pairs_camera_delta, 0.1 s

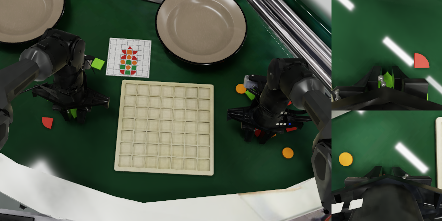R 207 61 902, -8 61 79, -99 -13 0, 18. L -209 13 896, -8 58 81, -99 -13 0, 17. Camera 865, 5 -36 -93

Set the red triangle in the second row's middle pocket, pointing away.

R: position x=+3 y=-6 z=+2 rotation rx=+1.1 ry=+0.4 rz=+0.4 grip=-1 | L: position x=+1 y=-6 z=+5 rotation rx=-0.2 ry=+0.6 rz=+0.2
